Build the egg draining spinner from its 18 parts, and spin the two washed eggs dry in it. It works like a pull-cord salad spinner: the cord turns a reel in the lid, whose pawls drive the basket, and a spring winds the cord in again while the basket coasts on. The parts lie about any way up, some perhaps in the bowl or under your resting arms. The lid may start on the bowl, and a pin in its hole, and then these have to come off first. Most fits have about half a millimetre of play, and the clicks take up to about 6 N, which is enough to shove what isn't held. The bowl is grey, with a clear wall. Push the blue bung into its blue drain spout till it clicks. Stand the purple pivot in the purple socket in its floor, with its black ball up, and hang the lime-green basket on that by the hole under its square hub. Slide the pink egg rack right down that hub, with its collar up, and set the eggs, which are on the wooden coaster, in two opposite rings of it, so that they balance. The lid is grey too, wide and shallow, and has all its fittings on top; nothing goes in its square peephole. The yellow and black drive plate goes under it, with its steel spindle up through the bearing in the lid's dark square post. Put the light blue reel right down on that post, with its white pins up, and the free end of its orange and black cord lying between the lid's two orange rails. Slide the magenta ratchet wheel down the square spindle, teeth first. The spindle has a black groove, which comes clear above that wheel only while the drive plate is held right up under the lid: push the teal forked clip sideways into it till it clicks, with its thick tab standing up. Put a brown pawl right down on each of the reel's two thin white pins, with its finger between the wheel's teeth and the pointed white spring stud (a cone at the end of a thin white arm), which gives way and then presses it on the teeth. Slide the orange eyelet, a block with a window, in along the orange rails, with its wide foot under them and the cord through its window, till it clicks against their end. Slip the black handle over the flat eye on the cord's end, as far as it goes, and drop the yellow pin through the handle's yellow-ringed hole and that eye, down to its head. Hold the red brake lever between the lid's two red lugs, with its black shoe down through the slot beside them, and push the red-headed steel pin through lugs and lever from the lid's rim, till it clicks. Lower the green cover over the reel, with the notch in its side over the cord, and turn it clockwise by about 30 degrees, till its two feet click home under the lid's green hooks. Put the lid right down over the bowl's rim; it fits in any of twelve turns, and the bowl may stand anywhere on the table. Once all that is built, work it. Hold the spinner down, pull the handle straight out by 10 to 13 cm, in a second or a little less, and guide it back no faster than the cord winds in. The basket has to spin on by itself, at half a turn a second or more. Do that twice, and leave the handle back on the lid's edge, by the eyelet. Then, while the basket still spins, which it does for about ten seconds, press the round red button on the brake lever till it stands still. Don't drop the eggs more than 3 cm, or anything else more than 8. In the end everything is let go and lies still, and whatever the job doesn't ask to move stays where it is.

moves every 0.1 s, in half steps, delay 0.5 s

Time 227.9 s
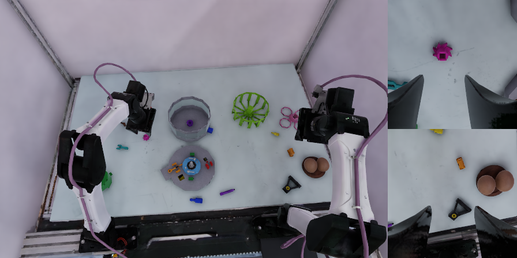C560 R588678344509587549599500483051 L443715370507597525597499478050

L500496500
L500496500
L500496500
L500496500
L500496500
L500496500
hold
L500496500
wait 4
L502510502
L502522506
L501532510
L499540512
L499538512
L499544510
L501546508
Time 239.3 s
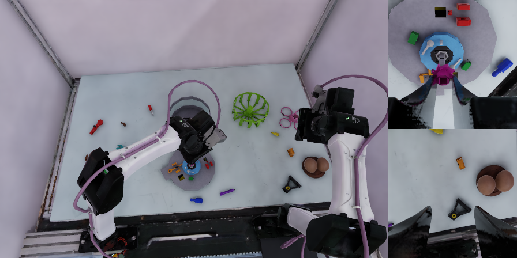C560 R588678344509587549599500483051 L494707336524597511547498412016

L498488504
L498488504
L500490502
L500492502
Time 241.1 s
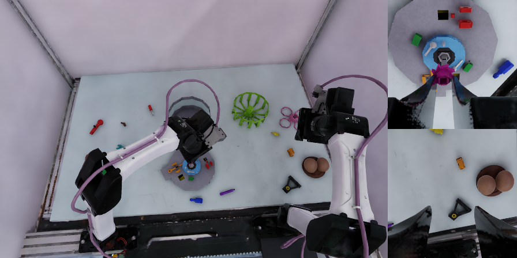C560 R588678344509587549599500483051 L495706337525596513547499412016

L498516498
L498516498
L496514498
L498512498
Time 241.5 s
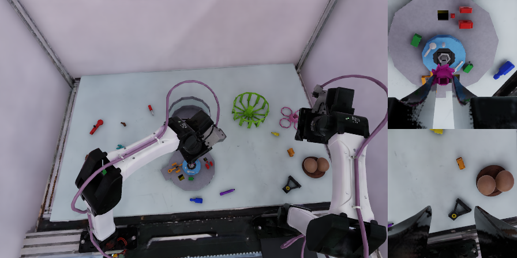C560 R588678344509587549599500483051 L495707337525596513547499412016

L498510500
L498510500
L498510498
L498510498
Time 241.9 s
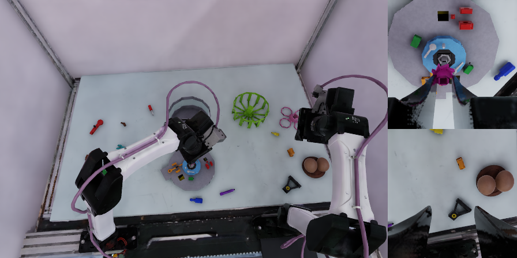C560 R588678344509587549599500483051 L495708337526596513547499412016

L496510498
L498508500
L498506500
L500504500
L500504500
L500504500
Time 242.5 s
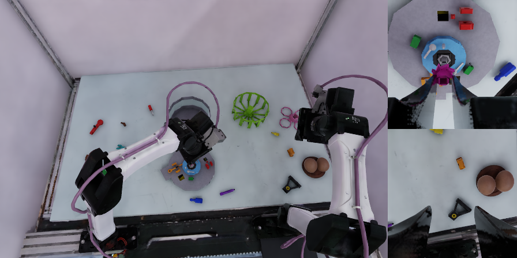C560 R588678344509587549599500483051 L494708337526596513547499412016

L500504500
L500504500
L500504500
L500504500
L500504500
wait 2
L500506500
L500512500
L500516500
L500520500
L498522500
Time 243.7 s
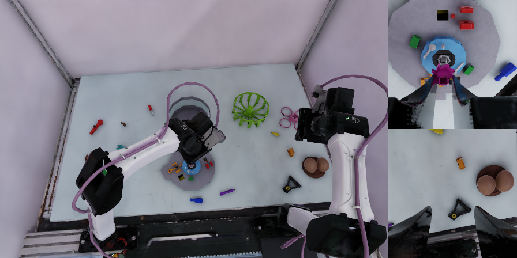C560 R588678344509587549599500483051 L494709336525596512547499412016

L498520500
L498520500
L498520500
L498522500
L500500500
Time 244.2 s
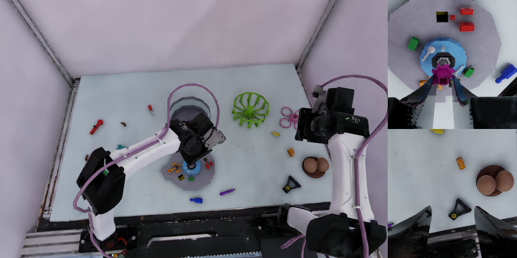C560 R588678344509587549599500483051 L494711336525596512547499412016

L500500500
hold
hold
L500504500
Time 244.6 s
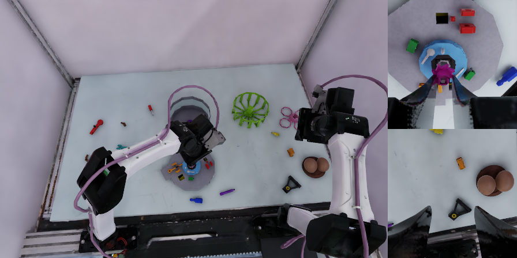C560 R588678344509587549599500483051 L495713336526596512547499412016

L500510500
L500514500
L500518500
L500520502
L500518502
L500512502
L500510500
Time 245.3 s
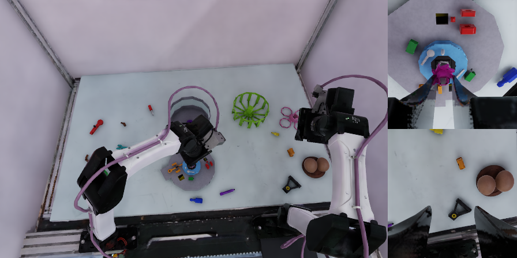C560 R588678344509587549599500483051 L495713336525596512547499412016

L500510500
L500512500
L500512502
L500514502
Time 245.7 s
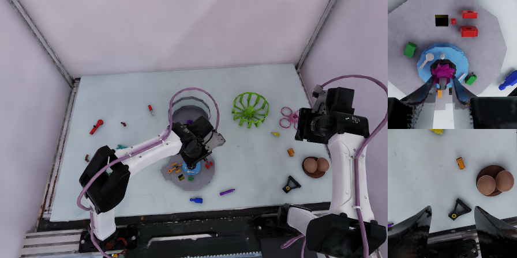C560 R588678344509587549599500483051 L495716336525596512547499412016

L500514500
L500512500
L500512500
L500512502
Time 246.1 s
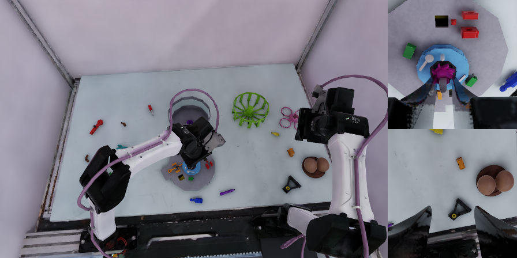C560 R588678344509587549599500483051 L495717336525596512547499412016

L500512500
L500512500
L500512500
L500500500
hold
hold
hold
L500500500500500500532
L500500500500500500532
L500500500500500500529
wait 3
L498488500
L498478500
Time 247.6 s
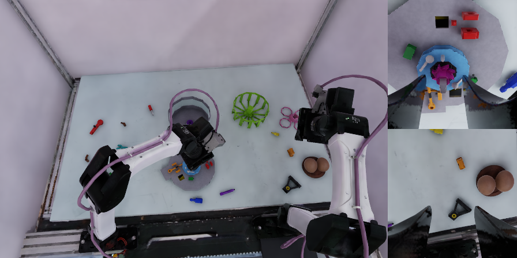C560 R588678344509587549599500483051 L495717337525596512547499412045

L496458500
L496436502
L485406511500498500500
L473388516502496498500
L444408528500494500500
L423434532500492500500
L411454535500492500500
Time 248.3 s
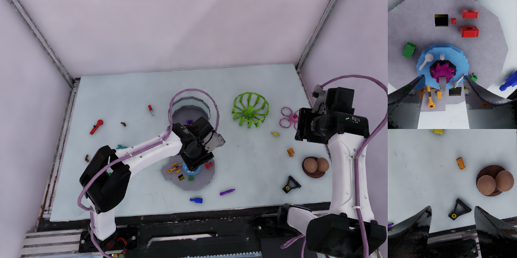C560 R588678344509587549599500483051 L494716336524596511547498412046

L436464523
L440470521500498498500
L440474521498498498500
L431474529498496498500
